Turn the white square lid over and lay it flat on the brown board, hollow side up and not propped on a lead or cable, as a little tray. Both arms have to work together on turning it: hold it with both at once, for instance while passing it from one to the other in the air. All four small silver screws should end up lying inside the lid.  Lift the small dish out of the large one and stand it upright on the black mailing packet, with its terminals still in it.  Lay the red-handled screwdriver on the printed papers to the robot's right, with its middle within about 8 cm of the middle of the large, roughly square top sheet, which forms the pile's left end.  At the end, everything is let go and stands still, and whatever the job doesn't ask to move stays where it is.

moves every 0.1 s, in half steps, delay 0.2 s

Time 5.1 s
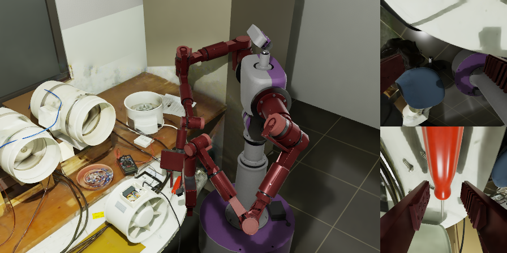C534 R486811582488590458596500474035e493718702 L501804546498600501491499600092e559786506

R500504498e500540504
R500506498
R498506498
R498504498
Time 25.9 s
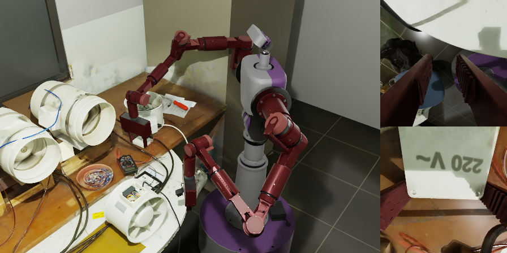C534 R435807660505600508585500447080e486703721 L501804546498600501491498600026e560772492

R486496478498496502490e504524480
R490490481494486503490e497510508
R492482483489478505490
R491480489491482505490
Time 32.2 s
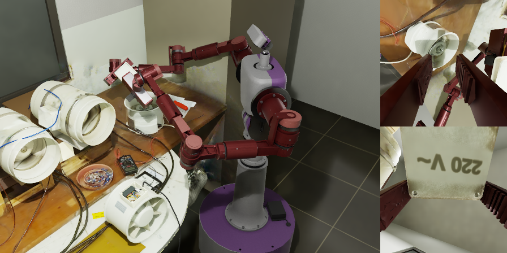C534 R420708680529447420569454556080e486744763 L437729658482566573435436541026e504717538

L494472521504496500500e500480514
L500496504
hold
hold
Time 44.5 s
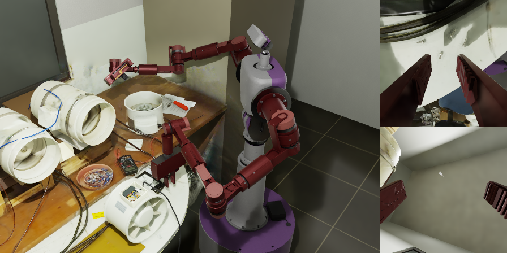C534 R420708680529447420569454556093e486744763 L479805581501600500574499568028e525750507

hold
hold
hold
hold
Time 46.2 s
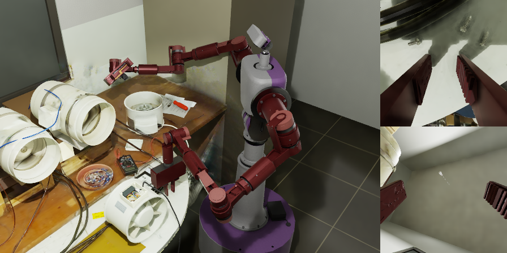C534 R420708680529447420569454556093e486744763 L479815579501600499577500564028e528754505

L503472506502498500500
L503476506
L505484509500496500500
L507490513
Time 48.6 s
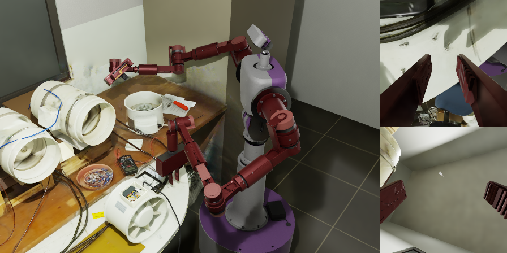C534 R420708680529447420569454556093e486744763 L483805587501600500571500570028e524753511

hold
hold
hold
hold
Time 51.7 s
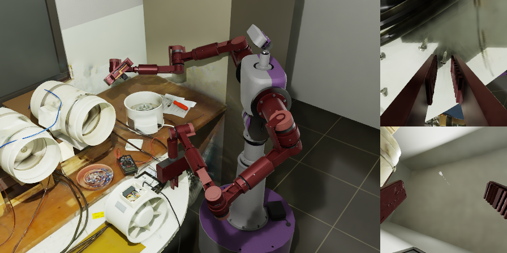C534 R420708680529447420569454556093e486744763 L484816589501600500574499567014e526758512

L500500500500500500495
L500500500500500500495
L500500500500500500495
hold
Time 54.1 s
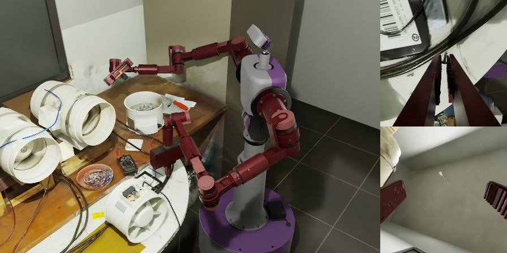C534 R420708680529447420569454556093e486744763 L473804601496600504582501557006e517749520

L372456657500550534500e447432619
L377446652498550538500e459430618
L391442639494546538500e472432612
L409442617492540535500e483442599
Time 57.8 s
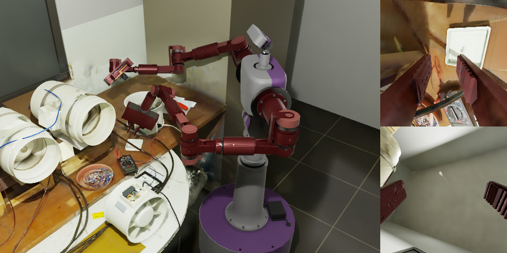C534 R420708680529447420569454556093e486744763 L427785655456588516589545497028e502725561

hold
L518502462501492490500e501506470
L563502378507470473500e507520400
L598496317508456463500e518532349
L583492344505466470500e523526376
L536496429501486488500e514512443
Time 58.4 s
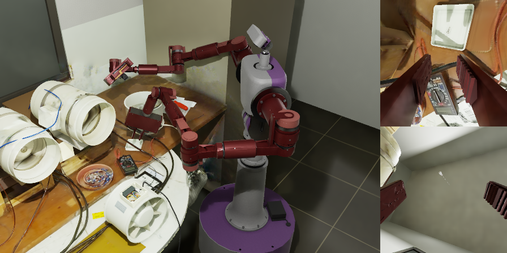C534 R420708680529447420569454556093e486744763 L438786640466593513594533510028e502727552

L506498485
hold
hold
hold
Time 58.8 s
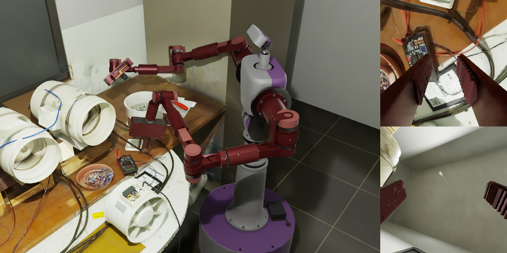C534 R420708680529447420569454556093e486744763 L445785625474596510595524521028e505730538

L511512475500494496500e506512481
L536538407502480484500e527538433
L570566331501462472500e557566381
L603582286497452468500e586578354
L626578280493452469500e606572354
L621560312491458473500e603554380
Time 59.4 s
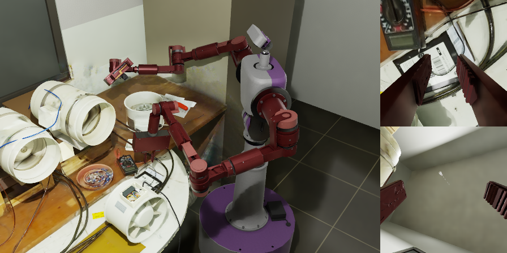C534 R420708680529447420569454556093e486744763 L453792607483598508593513535028e511738525

L583534380492474483500e572530427
L535514453497490494500e529512471
L507504491
hold
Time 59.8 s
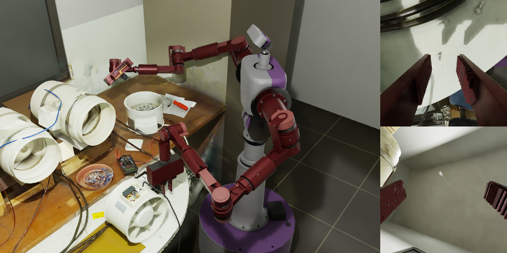C534 R420708680529447420569454556093e486744763 L477804569501600499580500560028e530749500

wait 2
L498518500e504506500
L494552497e510520499
L496560498e512524499
L500534498e506512501
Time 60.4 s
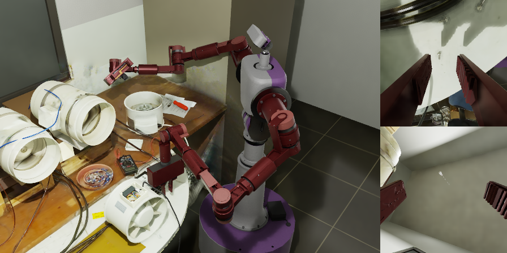C534 R420708680529447420569454556093e486744763 L476807569501600500580500561028e531750500

L500508498
hold
hold
hold
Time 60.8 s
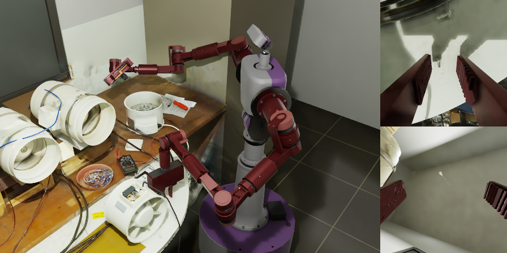C534 R420708680529447420569454556093e486744763 L476813568501600500580499561028e533753500

L500508500e502502500
L500520498e504508498
L500522496e506508499
L500514498e504504498
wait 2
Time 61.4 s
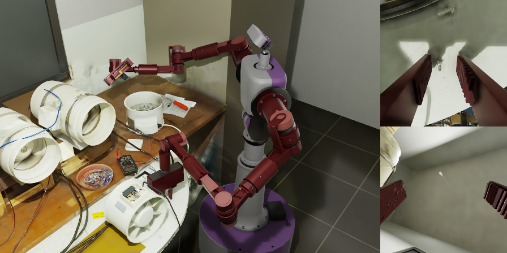C534 R420708680529447420569454556093e486744763 L476816568501600500580499561028e533754499

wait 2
L500498500500500500495
L500500500500500500495
L500500500500500500495
L500500500500500500495
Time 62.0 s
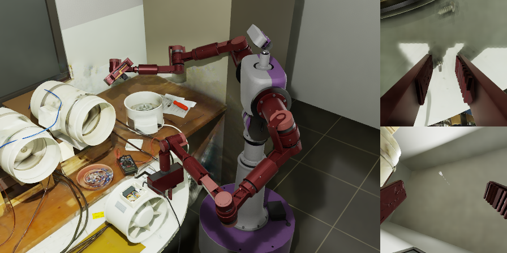C534 R420708680529447420569454556093e486744763 L476817568501600500579499561025e533754499

L500500500500500500495
L500500500500500500495
L500500500500500500495
L500500500500500500495
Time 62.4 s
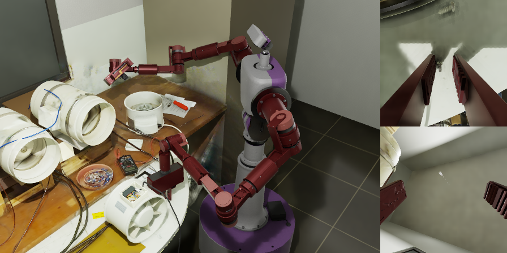C534 R420708680529447420569454556093e486744763 L476817568501600500579499561018e533754499

L500500500500500500495
L500500500500500500495
L500500500500500500495
L500500500500500500495
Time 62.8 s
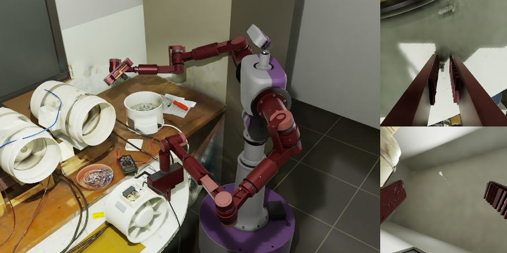C534 R420708680529447420569454556093e486744763 L476817568501600500579499561010e533754499

L500500500500500500495
hold
hold
hold
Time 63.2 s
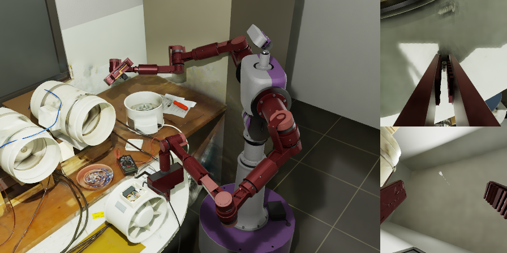C534 R420708680529447420569454556093e486744763 L476817568501600500579499561005e533754499

L500500500500500500509
hold
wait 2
L500474500e494490499
L500430500e486472499
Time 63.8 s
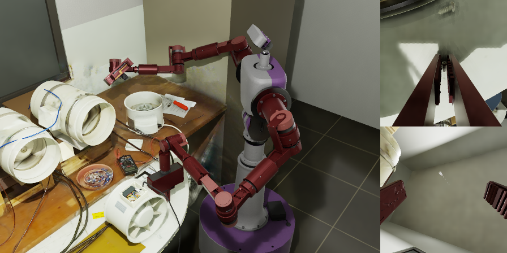C534 R420708680529447420569454556093e486744763 L476817568501600500579499561006e533753499

L498420500e484470500
L498456500e492484501
L500490502
hold
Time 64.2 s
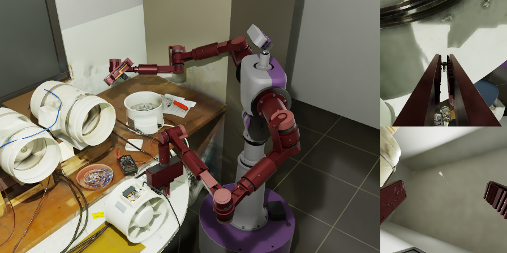C534 R420708680529447420569454556093e486744763 L476805567501600500579500561006e531750499

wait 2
L486500521502502502500e489496511
L448496575505510509500e455482541
L404486645510520517500e418462586
L376472700511528525500e396438626
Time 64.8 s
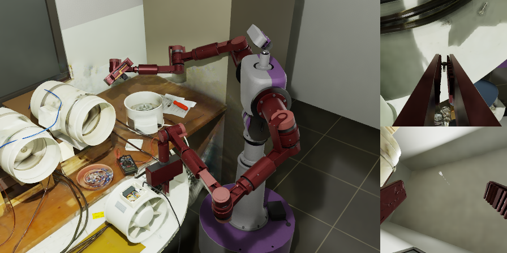C534 R420708680529447420569454556093e486744763 L473805571500600501580500559006e528748503

L366456733509534533500e395416656
L371442746504536539500e409400675
L386432737499534542500e434394680
L407428707498532540500e462402665
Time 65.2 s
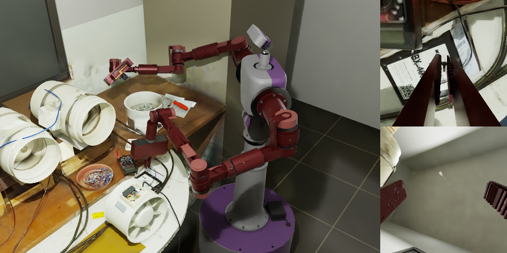C534 R420708680529447420569454556093e486744763 L447799614481598510590513542006e510735528

L432434662496526534500e484424631
L461456598498516522500e495454580
L488482539499506510500e501482530
L497496506
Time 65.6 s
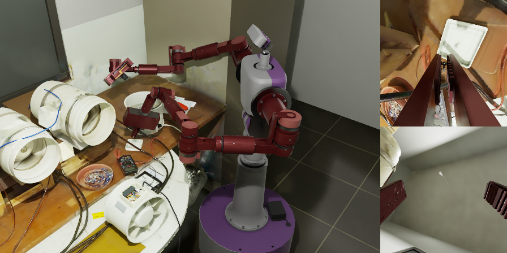C534 R420708680529447420569454556093e486744763 L430786653459590516590538523006e501718558

hold
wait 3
L498540500e500520500
L496612498e500556502
L502628496e502566502
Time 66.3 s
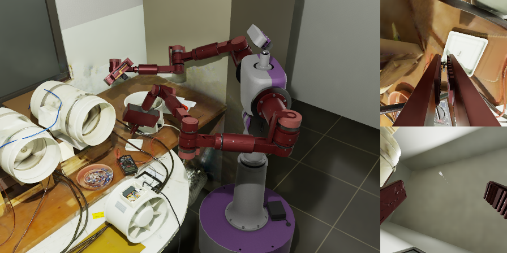C534 R420708680529447420569454556093e486744763 L428786655456588516589540521006e501717562

L506570497e502536500
L502516500
hold
hold
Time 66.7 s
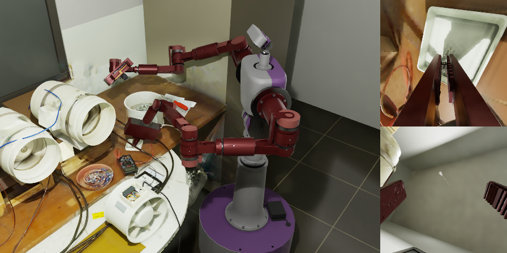C534 R420708680529447420569454556093e486744763 L429804655457589515589540521006e501725562

hold
L500500500500500500517
L500500500500500500517
L500500500500500500505
hold
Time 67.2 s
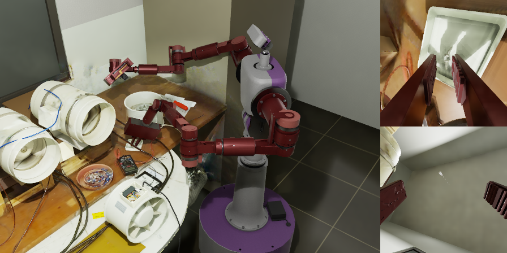C534 R420708680529447420569454556093e486744763 L429804655457589515589540521020e501725562

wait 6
L498460500e498480500
L500388502e498442498
L500372504e500434498
L500432504e500466500
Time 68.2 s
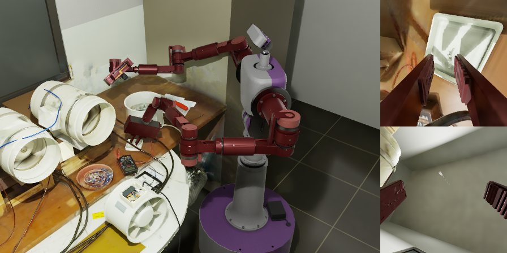C534 R420708680529447420569454556093e486744763 L429801655457589515589540521022e501724562

L500484500
hold
hold
hold
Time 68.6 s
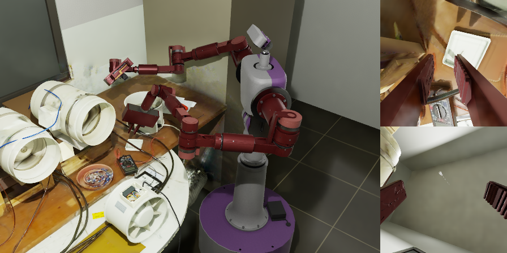C534 R420708680529447420569454556093e486744763 L428784655456588516589540522022e501716560

L509510487498500496500e499508488
L538530448498496484500e501530456
L571554399497490472500e505558414
L600568358496486463500e517582383
L623566330494484461500e535598363
L633556313492486463500e554602357
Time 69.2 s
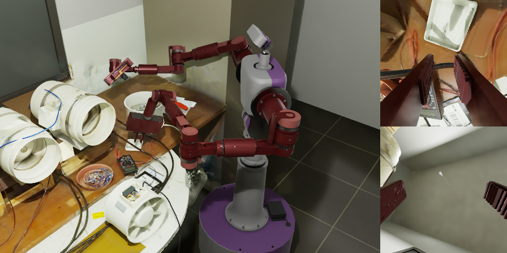C534 R420708680529447420569454556093e486744763 L436790644466593513592531523022e502722553

L631544311491486467500e569594365
L619532328489488473500e573578383
L597520362490490479500e566556413
L561510416493494487500e544534448
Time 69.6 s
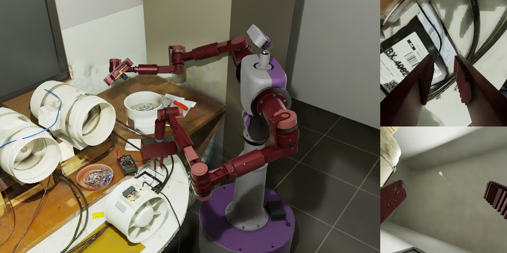C534 R420708680529447420569454556093e486744763 L467802602493600504594505533022e513743523

L524506468e518514480
L505502494
hold
hold
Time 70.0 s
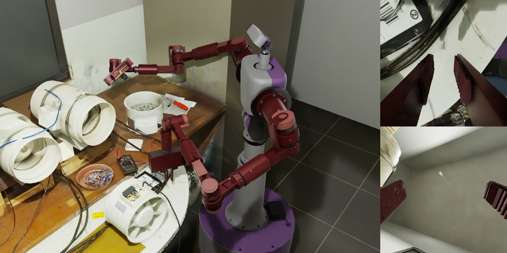C534 R420708680529447420569454556093e486744763 L477804587501600499593499536022e521750512

hold
L500518500e506510499
L502552502e512524497
L504560502e514526498
L504532502e508514499
L502508500
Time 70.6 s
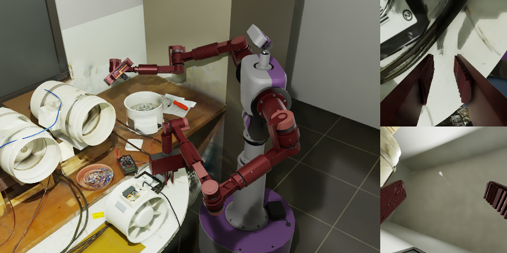C534 R420708680529447420569454556093e486744763 L478810588501600499593499536022e522752512

hold
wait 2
L498506500e502504498
L496520498e506508497
L498524498e506510497
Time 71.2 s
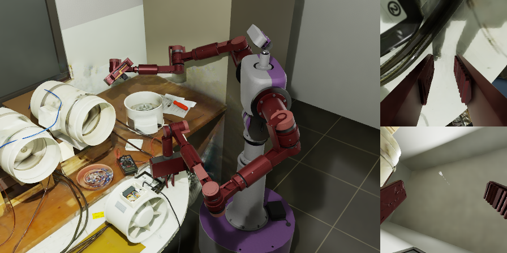C534 R420708680529447420569454556093e486744763 L478813588502600499593499536022e523754512

L500514498e504506496
hold
hold
hold
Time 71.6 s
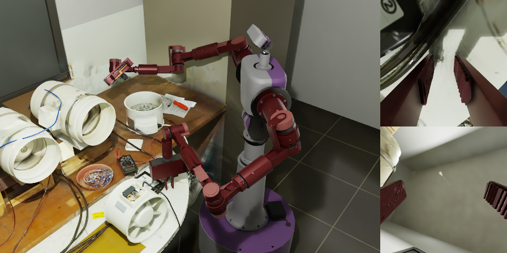C534 R420708680529447420569454556093e486744763 L478816588501600500593499536022e523755512

hold
L500500500500500500495
L500500500500500500495
L500500500500500500495
L500500500500500500495
L500500500500500500495
